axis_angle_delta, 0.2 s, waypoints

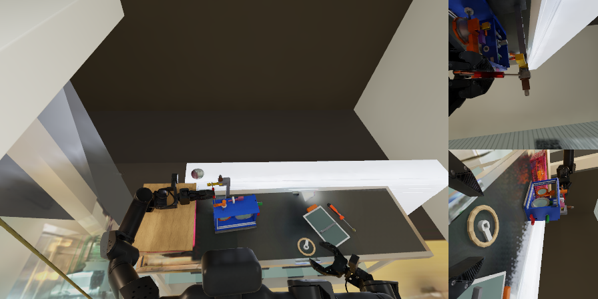R 301 -451 23, 67 69 -26, 72 -70 0, 103. L 520 49 206, 11 -99 -5, -13 -6 99, 12. Camera -85 24 1179, 68 -4 -73, -3 -100 2

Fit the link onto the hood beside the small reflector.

right position: 0.0 0.0 0.0; rotation: 0.49 -0.59 -0.64 0.1; gripper: 10.3
left position: 0.3 0.0 -0.2; rotation: 0.18 0.98 -0.01 1.3; gripper: 0.0
